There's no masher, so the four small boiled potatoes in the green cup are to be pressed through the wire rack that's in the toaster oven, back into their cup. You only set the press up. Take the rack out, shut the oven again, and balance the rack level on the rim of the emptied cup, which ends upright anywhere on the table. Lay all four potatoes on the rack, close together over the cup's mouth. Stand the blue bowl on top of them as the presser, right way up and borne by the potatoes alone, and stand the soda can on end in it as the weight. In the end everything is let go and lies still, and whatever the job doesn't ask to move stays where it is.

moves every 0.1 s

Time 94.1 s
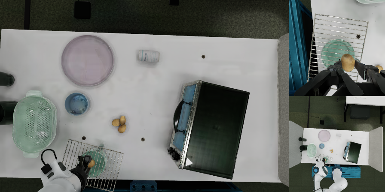C587 R448696186501600500511499599034e503539122

R489504502
R490504501
R493504501
R495504501
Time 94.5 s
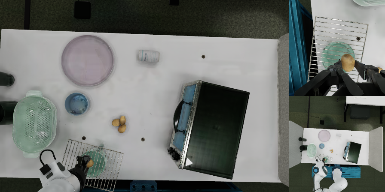C587 R446697186500600501511499599034e502539123

R496503502
R497501502
R498500502
hold
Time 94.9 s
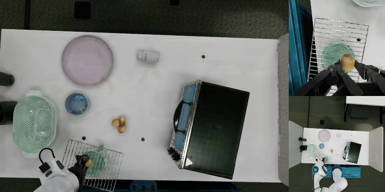C587 R445698186500600500511500599034e500539125

hold
R502498500
R502499500
R502499500
R502499500
R502499500
R502499500
R502499500
R502507501
R503514502
R503519502
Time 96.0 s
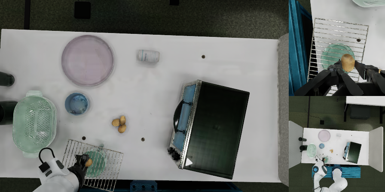C587 R445699186500600500511500599034e500540126

R503522503
R504522503
R504518504
R504515505
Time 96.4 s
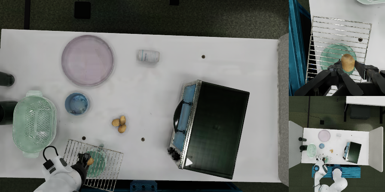C587 R445703186499600499512501599034e497540130

R503514505
R503513506
R503514506501500499490
R503512506
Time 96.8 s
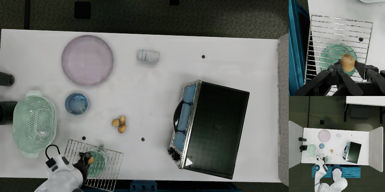C587 R445706186499600499513501599034e495540133

R503509506
R502506506
R502504506
R501504506
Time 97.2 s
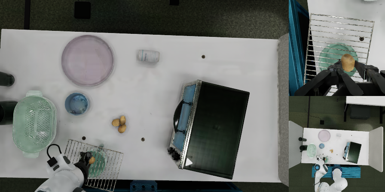C587 R445707186499600499512501599034e494541134

R501504506
R501504505
R500503503
R500502501
